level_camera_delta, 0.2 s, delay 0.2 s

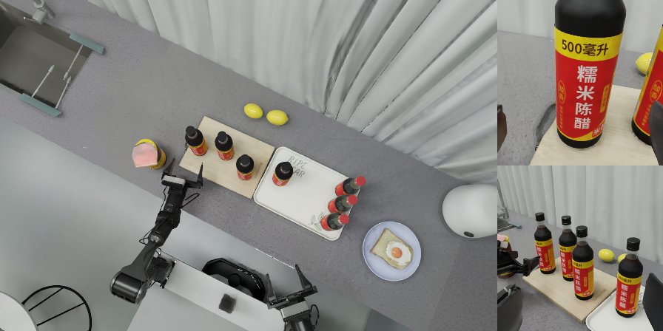R 99 1058 -86, -31 13 94, 95 3 31, 80. L -224 1287 280, 22 25 94, 97 0 -22, 99. Camera 1418, 0 98 21, 100 0 0

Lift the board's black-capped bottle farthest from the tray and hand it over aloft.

R482441507515493503499 L504474504507501498500
